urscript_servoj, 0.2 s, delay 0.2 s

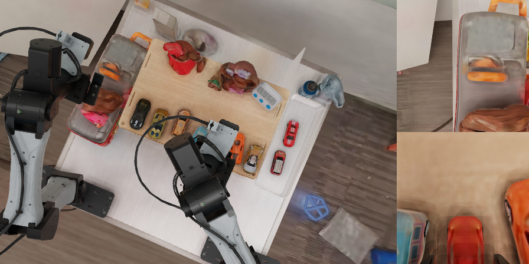R joints 49 80 91 -81 21 46, 230 -55 278, 47 0 -88, 0 -100 0, 30. L joints 13 76 97 -84 7 12, 274 273 313, 46 -2 -89, -1 -100 1, 97. Camera 181 -43 1567, 5 2 -100, 38 -93 0
servoj([0.8555, 1.4045, 1.5956, -1.4213, 0.3665, 0.7967]) # right
rq_move(176) # right
servoj([0.2265, 1.3351, 1.6929, -1.4581, 0.1216, 0.2087]) # left
rq_move(3) # left

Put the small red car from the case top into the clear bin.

servoj([0.8544, 1.4072, 1.5632, -1.4105, 0.3724, 0.8031]) # right
rq_move(177) # right
rq_move(1) # left
